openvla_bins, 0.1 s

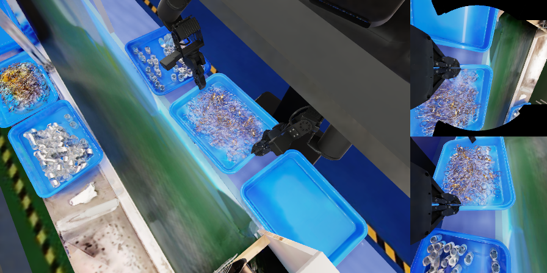R -20 -219 955, 21 60 77, -60 -54 59, 3. L 187 56 831, -49 43 76, -62 -78 4, 3. Camera 866, 0 -39 -92

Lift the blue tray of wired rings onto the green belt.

128 128 129 128 128 128 0 128 128 129 128 128 128 0
